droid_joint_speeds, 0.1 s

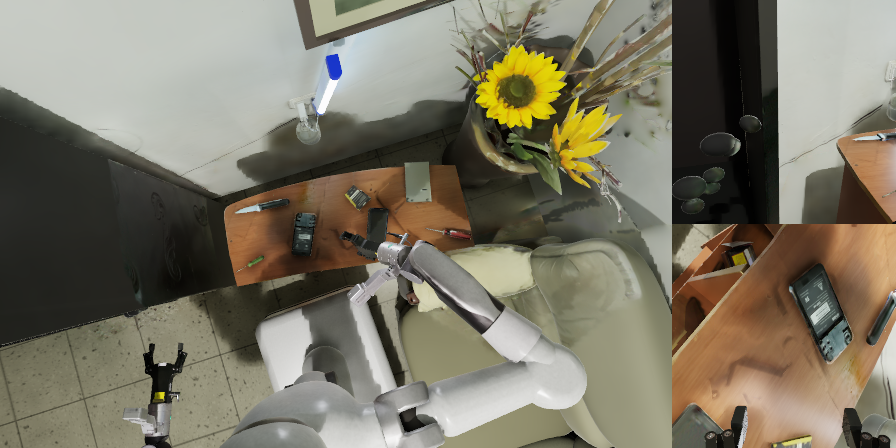R joints -19 85 3 -120 -4 -11 43, 360 -235 123, 34 49 -80, 71 43 56, 69. L joints 68 16 -32 -126 -31 -8 -30, 251 324 127, 92 -26 -28, -27 -96 2, 69. Camera 336 -197 1308, 8 -1 -100, -31 -95 -1

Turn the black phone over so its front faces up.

[0.95, -0.07, -0.92, 0.06, -0.07, -0.09, 0.05, 0.00, 0.00, 0.00, 0.00, 0.00, 0.00, 0.00, 0.00, 0.00]
